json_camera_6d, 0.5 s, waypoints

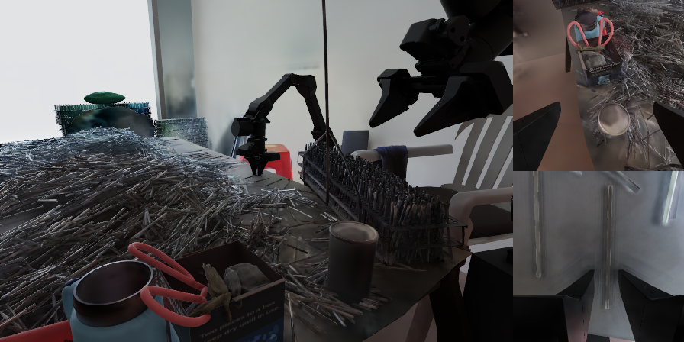R 2 6 1176, -3 97 22, -72 -17 67, 22. L 194 -64 416, -72 69 -2, -27 -26 93, 86. Camera 332, 0 -96 -27
{"right": {"position": [0.002, 0.006, 1.176], "rotation": [-0.694, 0.143, -0.705, -0.719, -0.172, 0.673], "gripper": 0.022}, "left": {"position": [0.194, -0.064, 0.416], "rotation": [-0.638, -0.676, -0.369, -0.266, -0.256, 0.929], "gripper": 0.086}}

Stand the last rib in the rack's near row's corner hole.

{"right": {"position": [0.002, -0.005, 1.174], "rotation": [-0.693, 0.127, -0.709, -0.719, -0.175, 0.672], "gripper": 0.020}, "left": {"position": [0.194, -0.065, 0.417], "rotation": [-0.638, -0.676, -0.370, -0.267, -0.256, 0.929], "gripper": 0.086}}
